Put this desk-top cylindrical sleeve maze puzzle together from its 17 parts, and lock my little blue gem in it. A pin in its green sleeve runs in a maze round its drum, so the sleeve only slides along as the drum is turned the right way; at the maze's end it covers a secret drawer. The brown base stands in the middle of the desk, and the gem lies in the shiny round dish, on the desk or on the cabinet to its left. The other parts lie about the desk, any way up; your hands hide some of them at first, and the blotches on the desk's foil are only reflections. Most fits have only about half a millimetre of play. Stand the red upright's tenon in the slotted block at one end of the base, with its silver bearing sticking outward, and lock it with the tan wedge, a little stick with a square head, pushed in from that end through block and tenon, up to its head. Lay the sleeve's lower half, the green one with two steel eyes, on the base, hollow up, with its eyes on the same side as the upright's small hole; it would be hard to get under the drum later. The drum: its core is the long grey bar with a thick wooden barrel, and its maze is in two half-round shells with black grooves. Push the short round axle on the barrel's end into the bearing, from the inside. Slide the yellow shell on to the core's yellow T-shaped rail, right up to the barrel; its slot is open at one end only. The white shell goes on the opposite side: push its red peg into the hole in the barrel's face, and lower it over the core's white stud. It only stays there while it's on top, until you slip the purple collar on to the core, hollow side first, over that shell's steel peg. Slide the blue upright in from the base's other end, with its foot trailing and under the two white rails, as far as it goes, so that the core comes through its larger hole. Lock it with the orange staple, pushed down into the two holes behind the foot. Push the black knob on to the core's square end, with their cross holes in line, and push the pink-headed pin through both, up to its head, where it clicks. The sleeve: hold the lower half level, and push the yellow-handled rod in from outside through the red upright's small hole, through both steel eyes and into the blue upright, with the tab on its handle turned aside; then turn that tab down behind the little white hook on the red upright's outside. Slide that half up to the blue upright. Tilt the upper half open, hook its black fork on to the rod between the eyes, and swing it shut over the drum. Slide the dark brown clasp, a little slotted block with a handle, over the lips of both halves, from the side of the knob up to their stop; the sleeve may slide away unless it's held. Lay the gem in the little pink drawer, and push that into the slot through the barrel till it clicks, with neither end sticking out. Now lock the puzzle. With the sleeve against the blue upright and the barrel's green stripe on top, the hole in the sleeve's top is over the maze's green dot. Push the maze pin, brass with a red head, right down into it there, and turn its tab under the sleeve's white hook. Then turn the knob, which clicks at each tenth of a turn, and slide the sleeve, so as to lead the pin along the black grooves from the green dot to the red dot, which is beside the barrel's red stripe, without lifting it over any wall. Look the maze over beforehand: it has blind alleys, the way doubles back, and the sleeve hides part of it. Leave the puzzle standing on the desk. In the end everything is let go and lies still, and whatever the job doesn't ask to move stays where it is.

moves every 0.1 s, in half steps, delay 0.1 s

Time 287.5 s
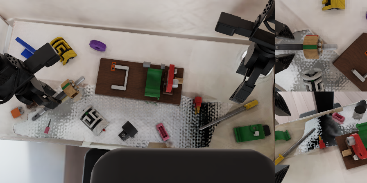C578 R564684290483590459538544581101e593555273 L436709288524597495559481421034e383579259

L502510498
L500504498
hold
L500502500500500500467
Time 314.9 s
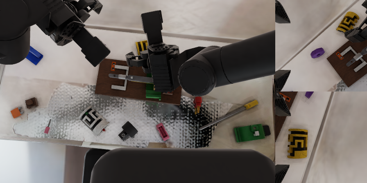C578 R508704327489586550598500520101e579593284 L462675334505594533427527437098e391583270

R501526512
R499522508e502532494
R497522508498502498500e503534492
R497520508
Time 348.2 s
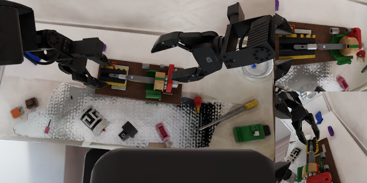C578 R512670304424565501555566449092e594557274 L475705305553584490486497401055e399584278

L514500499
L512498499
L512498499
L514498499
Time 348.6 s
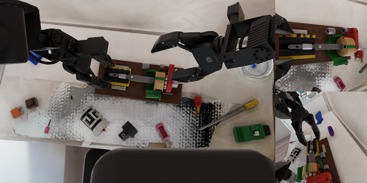C578 R512670304424565501555566449092e594557274 L478705305553584489487496401055e400584279

L514498499502500502490
L514498497
L516496499
L508496501
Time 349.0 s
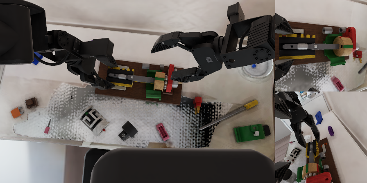C578 R512670304424565501555566449092e594557274 L481705305552585490487496401056e402584280

hold
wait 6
L510500499
L520498496500500502490
L529496494502502504490
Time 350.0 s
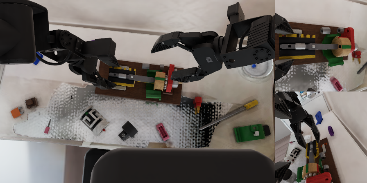C578 R512670304424565501555566449092e594557274 L482704304551585490487496401056e403583281

L531496494
L533496495
L533498495
L533500495
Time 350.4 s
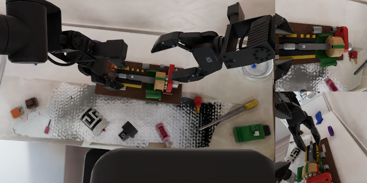C578 R512670304424565501555566449092e594557274 L488703304550586491486497401056e406583284

L529500494
L522500496
L518500495
L516500497
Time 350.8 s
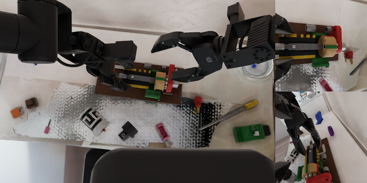C578 R512670304424565501555566449092e594557274 L493703303550586490486497401056e410583286

L516500497
L516500497
L514500497
L510500497
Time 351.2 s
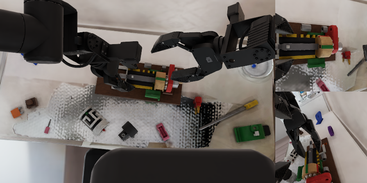C578 R512670304424565501555566449092e594557274 L496703303550586490486497401056e411583287

L506500498
L504500498
hold
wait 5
L500500500500500500516
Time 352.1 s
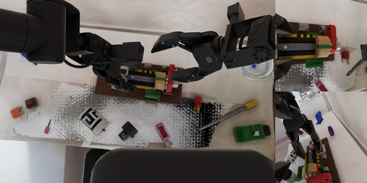C578 R512670304424565501555566449092e594557274 L497703302550586490486497401056e412584287

L500500500500500500516
L500500500500500500514
L498500500500500500506
hold
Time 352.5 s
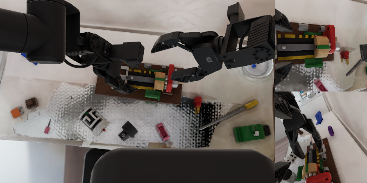C578 R512670304424565501555566449092e594557274 L497703302550586490486497401069e412584287

hold
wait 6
R502500500488512497509
R504502500478524494509
R506504498476528494507
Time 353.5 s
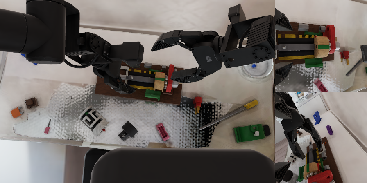C578 R512670304425566502553562442095e595557273 L497703302550586490486497401069e412584287

R506504498476528494500e515498491
R506504498476528494500e517500489
R502500500476528496500
R500500498476526494500
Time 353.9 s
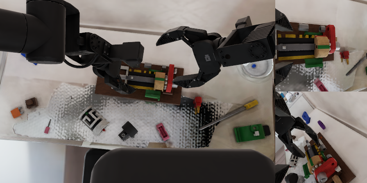C578 R514671304428570506540548422100e597555272 L497703302550586490486497401069e412584287

R502502500476528494500
R504504498476528494500e506496494
R506506496474526494500e511498493
R502500498476528496500
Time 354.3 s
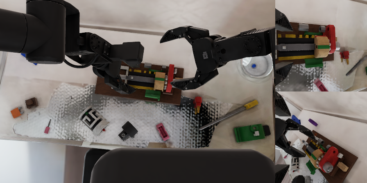C578 R515672304433574507524531408100e597554271 L497703302550586490486497401069e412584287

R500500500476528494500
R502500498476526494500
R500500500476526494500
R502502500476528494500
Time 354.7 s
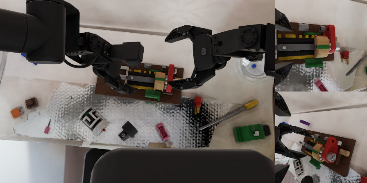C578 R516672304437578507504513401100e596552270 L497703302550586490486497401069e412584287

R500502498476526494500
R502502498476526494500
R502502500476526494500
R502500502476526494500
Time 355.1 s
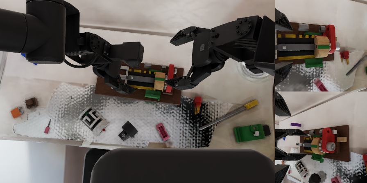C578 R517673303442581505484495401100e594550271 L497703302550586490486497401069e412584287

R502500502476526494500
R502500502478528494500
R502502504478528494500
R502502504476526494500
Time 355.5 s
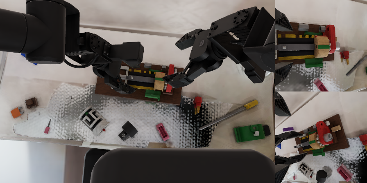C578 R518673303446584502463478410100e591549272 L497703302550586490486497401069e412584287

R502502502476526494500
R502504500476528494500
R504504500476528494500
R504504502476528496500
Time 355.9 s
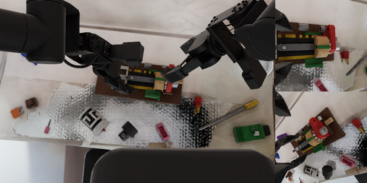C578 R519673303449586498444465424100e588549273 L497703302550586490486497401069e412584287

R502504502478528496500
R502506500478528496500
R502506500478530496500
R504506500478530498500e507518507
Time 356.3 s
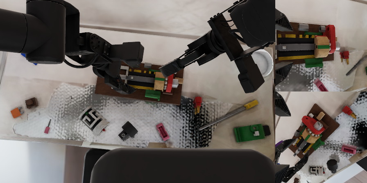C578 R519674303450587494428455448100e586550274 L497703302550586490486497401069e412584287

R506506500478530498500e512520505
R504504502478532498500
R502504500478530498500
R506506500478530498500
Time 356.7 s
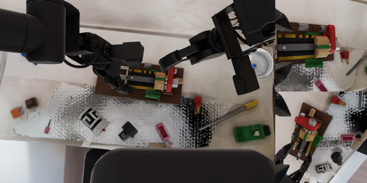C578 R520674303450586491419450470100e587553275 L497703302550586490486497401069e412584287

R508508501478532498500
R506508498478532496500
R506506498478530496500
R508506499478530498500e514518501
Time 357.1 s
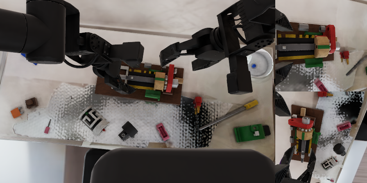C578 R520674303448585489415448501100e588555276 L497703302550586490486497401069e412584287

R508508499478530498500e516518501
R506506498478532498500
R506506498478532498500
R508506499478530498500
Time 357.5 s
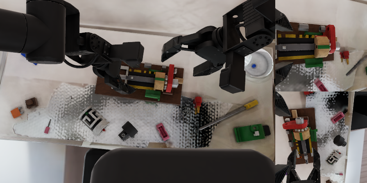C578 R521675303447584488417451525100e590557276 L497703302550586490486497401069e412584287

R508506499478530498500
R506506498478532498500
R508508499478532498500
R508508495476530498500e523512494
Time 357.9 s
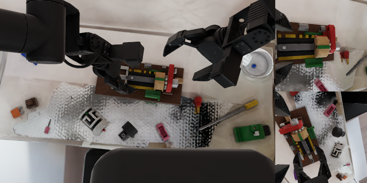C578 R522675303444582487427458554100e592558275 L497703302550586490486497401069e412584287

R506506496476530498500e525514492
R502504496478532498500
R500504496478530498500
R506504496478530498500
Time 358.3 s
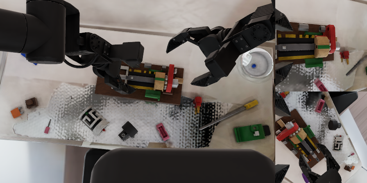C578 R522676303442581486441470575100e595559274 L497703302550586490486497401069e412584287

R506504498478532498500e525508488
R506504496478532498500e527508486
R500500498478530500500
R500502496486516499500
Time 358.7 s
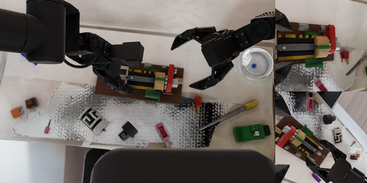C578 R523676303440579487460484590100e598560272 L497703302550586490486497401069e412584287

R500502496
hold
hold
hold
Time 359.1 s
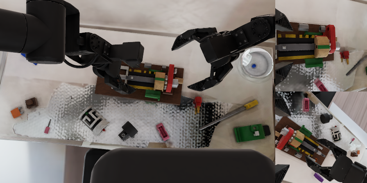C578 R523676303440579487462486591100e599560272 L497703302550586490486497401069e410582286

L474464500500502502500
L448428500502504504500
L441448489507516509505
L444488467511528515505
L464506469505518512500
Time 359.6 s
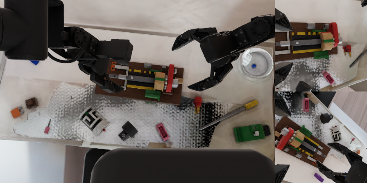C578 R523676303440579487462486591100e599560272 L487695300545589489478499403071e405575283

L465502467505520510500
L453504460509528515500
L466502469505518510500
L466500469505520512500
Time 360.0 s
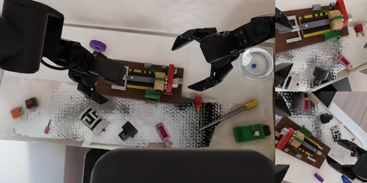C578 R523676303440579487462486591100e599560272 L479696293535593487462501407074e405571282

L453502460509528517500
L469502467505520510500
L468502469505518510500
L460502469507522513500
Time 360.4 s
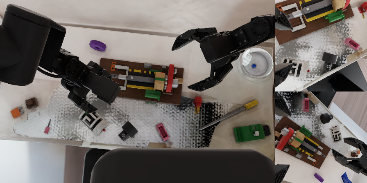C578 R523676303440579487462486591100e599560272 L472696287525596487449501414074e406566281

L467502467505520510500
L474510476505514508500
L478514480506512506500
L481516482502510506500
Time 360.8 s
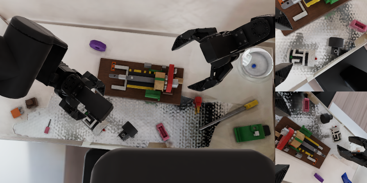C578 R523677303440579487462486591100e599560272 L466697282516598489438501421074e408564282

L485514485502508506500
L489512489502506504500
L491510487502506502500
L491510489502506502500
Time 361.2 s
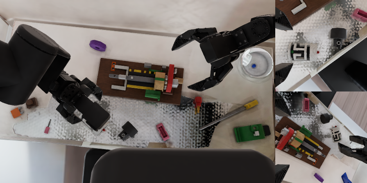C578 R523677303440579487462486591100e599560272 L463700279512599489434500425074e410564283

L491510487500506504500
L489510489502506504500
L494506494
L498502496
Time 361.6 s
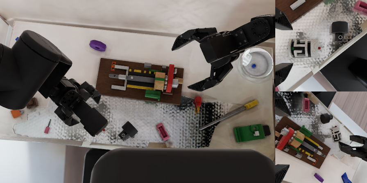C578 R523677303440579487462486591100e599560272 L461701278510599490431500428074e411564284

hold
hold
L500522496
L502540494
L503544492500498500500
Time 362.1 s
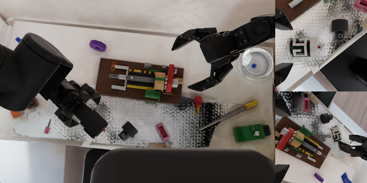C578 R523677303440579487462486591100e599560272 L461704277510599490431500428074e412566285

L502528494
L502522494
L504522498
L504520498
